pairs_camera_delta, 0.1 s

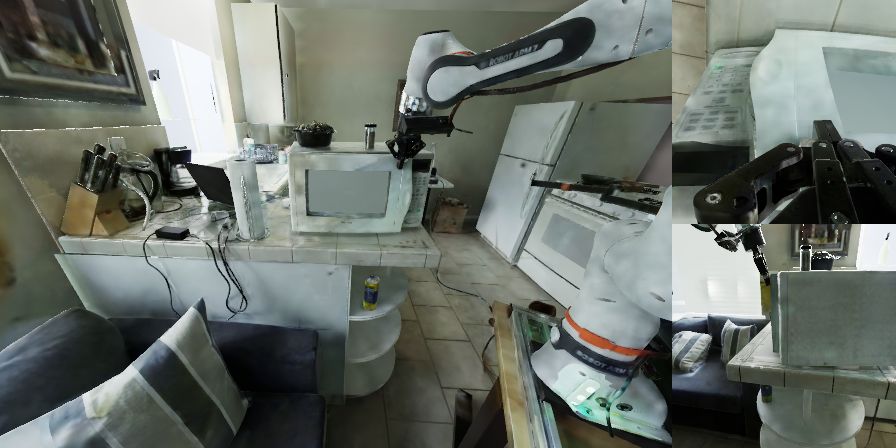R 217 -200 767, -4 72 69, -99 5 -12, 2. Camera 727, 1 -91 -42

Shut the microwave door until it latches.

position x=-7 y=-19 z=+35 rotation rx=+0.6 ry=-0.2 rz=+0.1 grip=-1
